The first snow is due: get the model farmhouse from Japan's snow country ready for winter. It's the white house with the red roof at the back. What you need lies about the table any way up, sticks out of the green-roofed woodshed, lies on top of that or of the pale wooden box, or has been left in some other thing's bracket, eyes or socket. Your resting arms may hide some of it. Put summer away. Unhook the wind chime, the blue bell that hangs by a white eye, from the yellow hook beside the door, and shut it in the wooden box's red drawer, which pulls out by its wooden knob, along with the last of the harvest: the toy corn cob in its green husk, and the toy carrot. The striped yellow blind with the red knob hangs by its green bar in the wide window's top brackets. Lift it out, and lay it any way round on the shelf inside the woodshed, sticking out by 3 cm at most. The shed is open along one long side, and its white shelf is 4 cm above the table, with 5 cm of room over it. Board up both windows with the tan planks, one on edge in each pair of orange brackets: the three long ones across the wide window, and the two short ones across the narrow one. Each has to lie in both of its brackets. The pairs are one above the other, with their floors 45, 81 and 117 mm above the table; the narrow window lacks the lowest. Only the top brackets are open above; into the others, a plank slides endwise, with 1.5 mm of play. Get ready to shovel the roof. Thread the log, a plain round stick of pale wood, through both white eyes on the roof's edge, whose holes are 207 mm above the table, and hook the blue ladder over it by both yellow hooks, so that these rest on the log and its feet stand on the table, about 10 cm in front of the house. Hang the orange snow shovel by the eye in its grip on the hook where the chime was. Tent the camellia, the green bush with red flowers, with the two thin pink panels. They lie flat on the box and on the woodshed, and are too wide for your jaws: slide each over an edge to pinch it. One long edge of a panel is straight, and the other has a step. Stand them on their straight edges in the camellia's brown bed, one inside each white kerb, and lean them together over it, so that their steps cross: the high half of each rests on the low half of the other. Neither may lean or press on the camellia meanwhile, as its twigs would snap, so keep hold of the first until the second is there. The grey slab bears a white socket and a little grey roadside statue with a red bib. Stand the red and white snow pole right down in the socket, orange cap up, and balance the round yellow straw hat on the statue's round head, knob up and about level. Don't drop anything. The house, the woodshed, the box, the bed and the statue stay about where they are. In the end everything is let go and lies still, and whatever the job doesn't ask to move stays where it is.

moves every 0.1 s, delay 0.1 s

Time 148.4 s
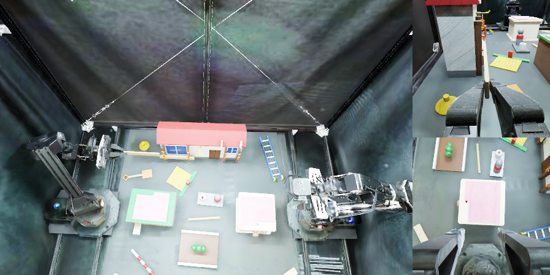C564 R581728304454589503497502400038 L422786371600499495495499400005

hold
hold
hold
hold
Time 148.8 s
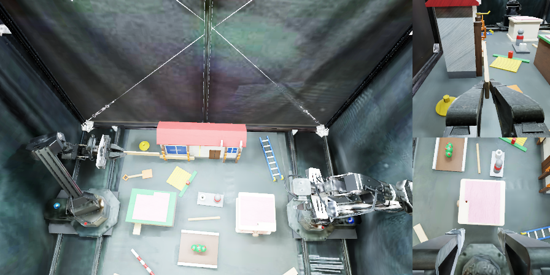C564 R581728304454589503497502400038 L422786371600499496496499400005

L501500500500499500496
L502500500
L503500500
L504501500
L504501500
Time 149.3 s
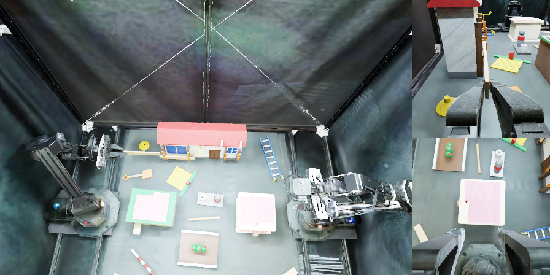C564 R581728304454589503497502400038 L422786371600499497497499400005

L505501500
L505501499
L506501499
L504501499
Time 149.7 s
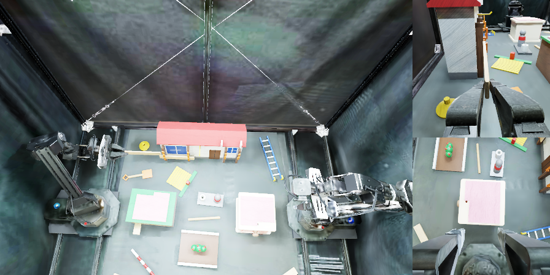C564 R581728304454589503497502400038 L423786371600499497497499400005

L503500499
hold
hold
hold
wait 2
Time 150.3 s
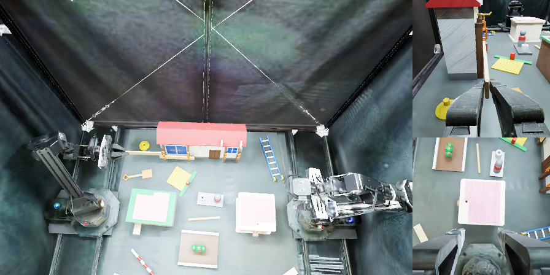C564 R581728304454589503497502400038 L424786371600499497497499400005

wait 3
L501501500
L502501500
L504501500
L504500499
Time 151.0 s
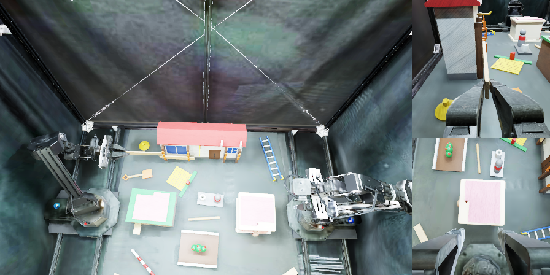C564 R581728304454589503497502400038 L425786371600499497497499400005

L504500499
L504500500
L503500500
L503500500
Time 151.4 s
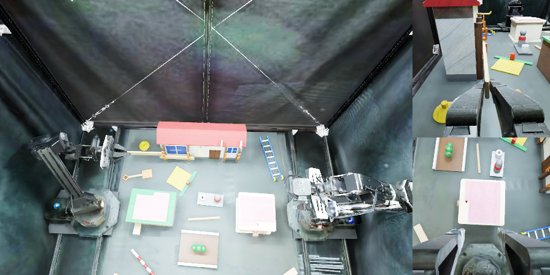C564 R581728304454589503497502400038 L426786371600499497497499400005

L504500500
L504500500
L502500500
hold
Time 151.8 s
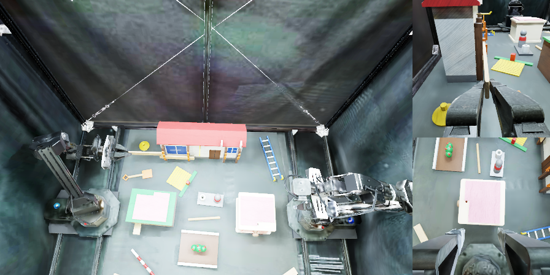C564 R581728304454589503497502400038 L427786371600499497497499400005

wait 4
L507500500
L514500500
L519500500501499500496
L520500500
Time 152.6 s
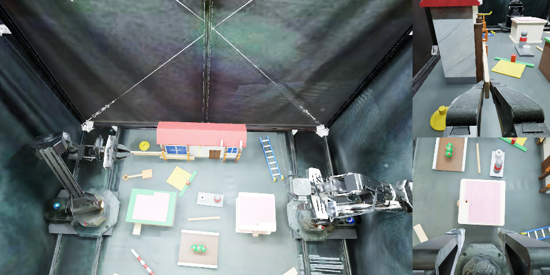C564 R581728304454589503497502400038 L431786371600499497497499400005

L520500500
L520500500
L519499500
L519500500
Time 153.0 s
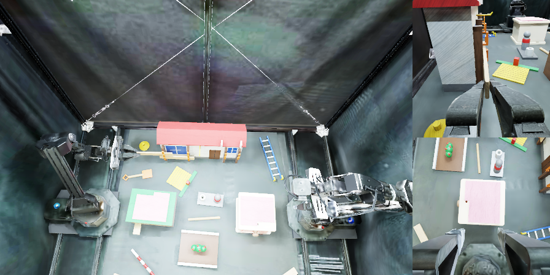C564 R581728304454589503497502400038 L438786371600499497497500400005

L519500500
L520500500
L520500501
L520499501
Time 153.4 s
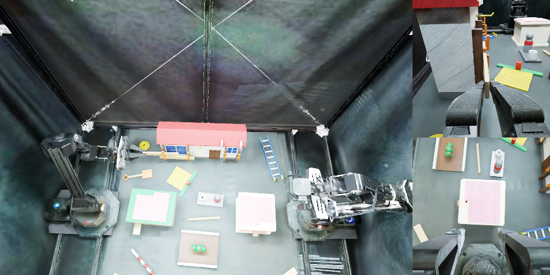C564 R581728304454589503497502400038 L445786370600499497497500400005

L516500500
L513500501
L509499501
L506500501
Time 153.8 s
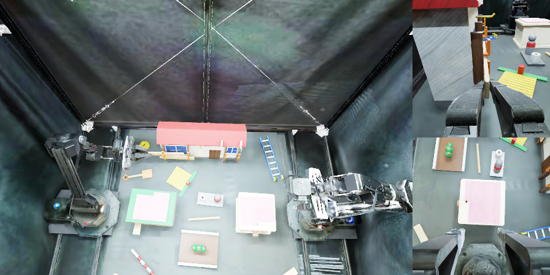C564 R581728304454589503497502400038 L450786370600499498498500400005

L504500501
L504500501
L502500501
hold
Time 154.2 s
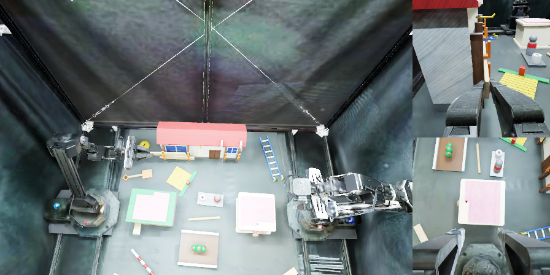C564 R581728304454589503497502400038 L451786370600499498498500400005

hold
hold
L497500501500501500496
L494500501
L496500501
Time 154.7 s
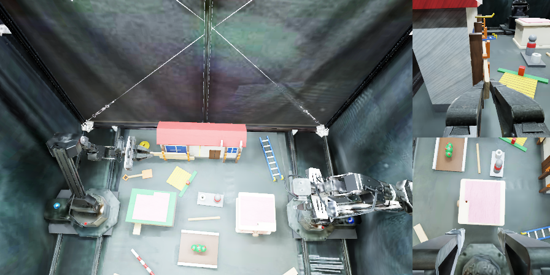C564 R581728304454589503497502400038 L451786370600499497497500400005

L498500501
L501500501
L502500501
L503500501
L503500501
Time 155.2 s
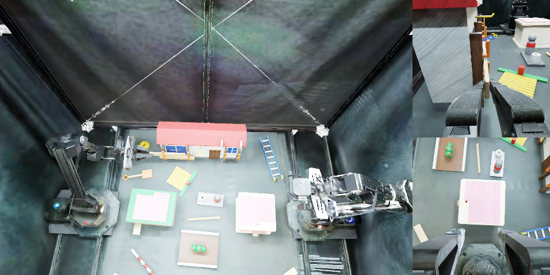C564 R581728304454589503497502400038 L451786370600499497497500400005

L503500501
L502500501
hold
hold
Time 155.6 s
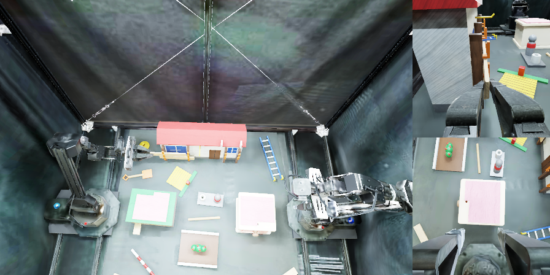C564 R581728304454589503497502400038 L452786370600499497497500400005

hold
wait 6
L501500500
L502500500
L503500500
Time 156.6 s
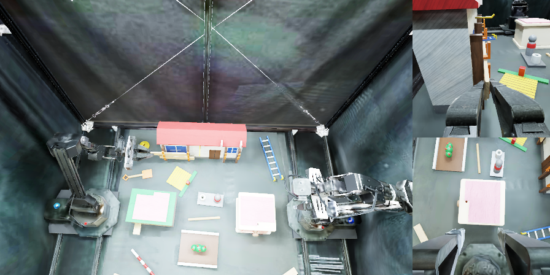C564 R581728304454589503497502400038 L452786370600499496496500400005

L504500501
L504500501
L504500501
L503500501
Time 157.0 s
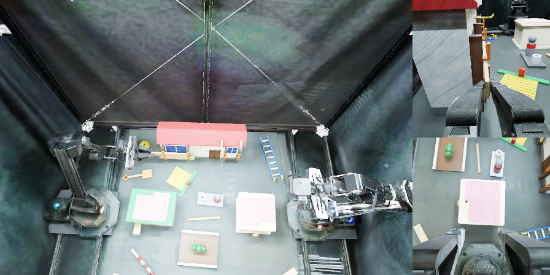C564 R581728304454589503497502400038 L453786370600499496496500400005

L503501501
L504501501
L504500501
L503501500
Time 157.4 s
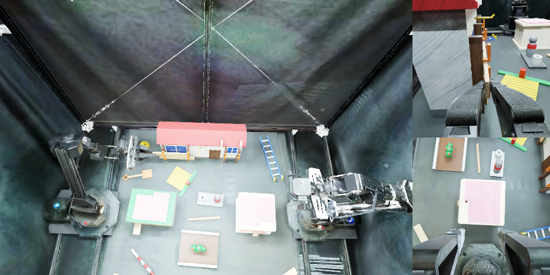C564 R581728304454589503497502400038 L455786370600499496496500400005

L501501501
hold
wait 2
L505500500
L511500500
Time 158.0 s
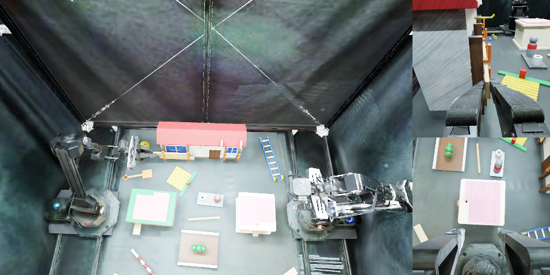C564 R581728304454589503497502400038 L455786370600499496496500400005

L513500500
L512500501
L509501500
L506501500
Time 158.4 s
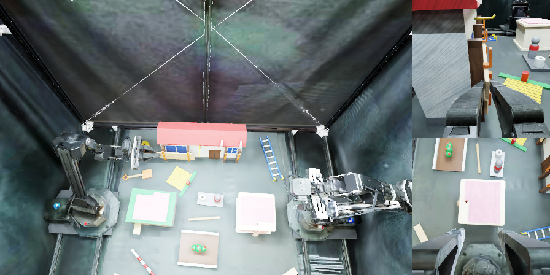C564 R581728304454589503497502400038 L459786370600499496496500400005

L503501500
hold
hold
hold
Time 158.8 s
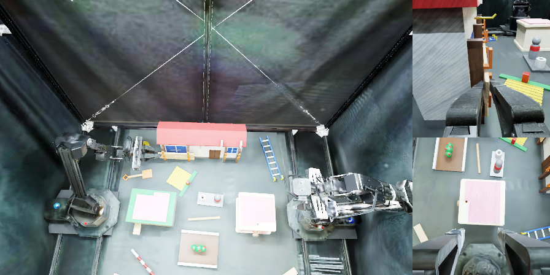C564 R581728304454589503497502400038 L460786370600499497497500400005

hold
L500500500500500499514
L500500500500500499513
L491500500500500500510
L482500501
L474496499500502500500
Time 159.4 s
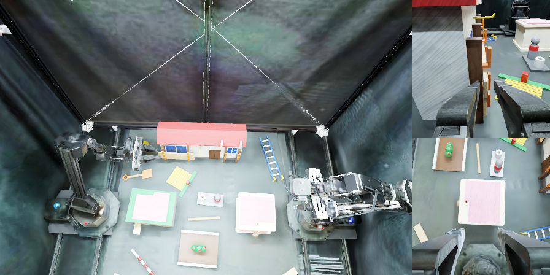C564 R581728304454589503497502400038 L458787370600499496496499400016

L471492496500503500500
L483480481500512502500
L496469468500520504500
L504466452501528509500
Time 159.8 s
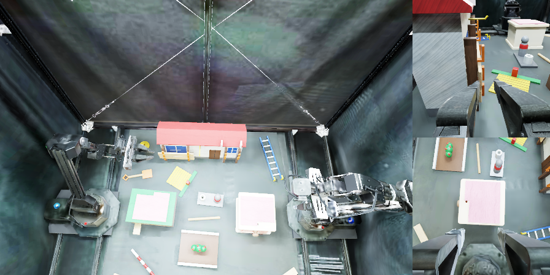C564 R581728304454589503497502400038 L452782365599501485485497401016

L506468443503532512500
L504477439505532516500
L500484440506531518500
L496491443508530519500
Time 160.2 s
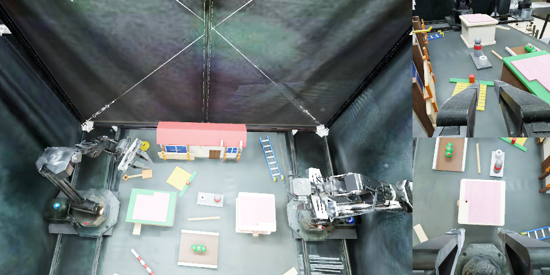C564 R581728304454589503497502400038 L454773345584518449450493414016

L494496445509529520500
L491499448512528520500
L490501452514527520500
L488503456516526519539
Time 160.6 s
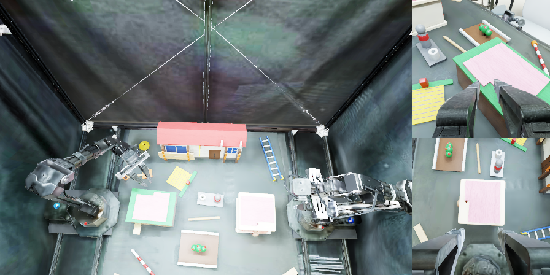C564 R581728304454589503497502400038 L452772325555543428426486435016

L487503460518526518539
L488501465521525516525
L489500467523524515506
L491498470526522512500
